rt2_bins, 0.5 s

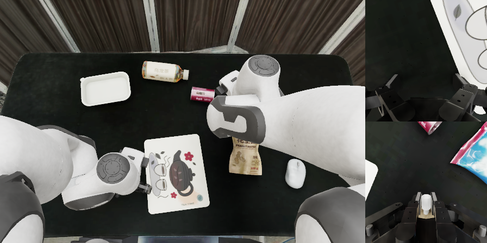R 475 -177 88, 0 0 -100, 62 -79 0, 16. L 241 169 10, 0 6 -100, -24 -97 -6, 85. Camera 149 -7 872, 37 1 -93, 5 -100 1

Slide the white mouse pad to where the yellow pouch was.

0 128 128 128 128 128 128 254 126 114 128 128 128 138 0
